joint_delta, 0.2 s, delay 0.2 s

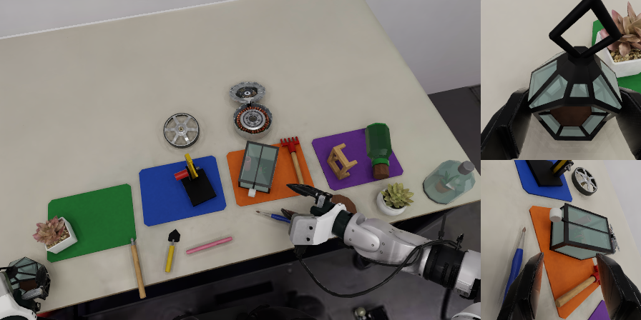R joints -26 -68 55 -17 11 1 -4, 305 -88 76, 70 62 -36, 63 -30 71, 50. L joints 10 48 29 16 -37 25 -24, 265 429 47, 84 18 -51, 20 -98 0, 64. Camera 68 60 712, 47 -10 -88, -20 -98 0

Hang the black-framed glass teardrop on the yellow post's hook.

R500500500500500500500501 L502501508497495499501459
